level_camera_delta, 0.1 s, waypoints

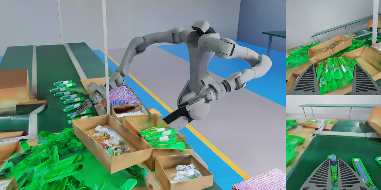R -419 759 1768, -76 56 -33, -41 0 91, 18. L 212 592 1435, -89 35 -30, -21 28 94, 119. Camera 818, 0 34 94, 100 0 0

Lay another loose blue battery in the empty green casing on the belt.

R501512499501499499496 L500500500500500500500
